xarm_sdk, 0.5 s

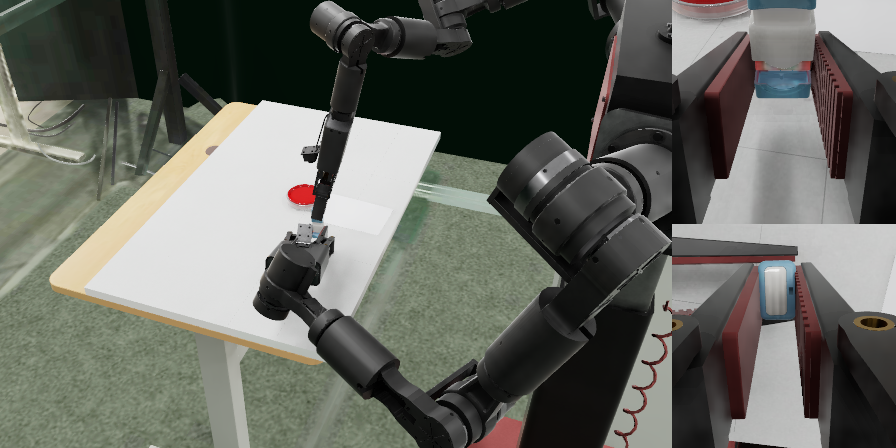R 479 35 93, 20 2 -98, 17 -99 2, 13. L 482 43 42, 17 -93 -34, -98 -17 0, 23. Camera 62 1068 915, 27 -74 -61, -94 -35 0
right.set_servo_cartesian([479.1, 35.1, 93.4, 179.0, -11.5, 9.8])
right.set_gripper_position(130)
left.set_servo_cartesian([481.6, 42.8, 41.6, -179.4, -70.1, -80.5])
left.set_gripper_position(232)

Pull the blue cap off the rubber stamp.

right.set_servo_cartesian([479.4, 37.6, 99.8, 179.9, -11.6, 9.5])
right.set_gripper_position(0)
left.set_servo_cartesian([481.1, 47.6, 25.0, -180.0, -68.0, -80.0])
left.set_gripper_position(193)
